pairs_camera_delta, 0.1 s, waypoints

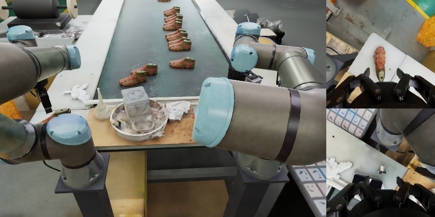R 277 -15 946, -1 79 62, -84 33 -43, 87. L -476 -12 946, -8 73 68, -57 -59 57, 87. Camera 690, 0 -79 -62

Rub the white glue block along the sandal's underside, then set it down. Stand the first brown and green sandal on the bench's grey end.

done
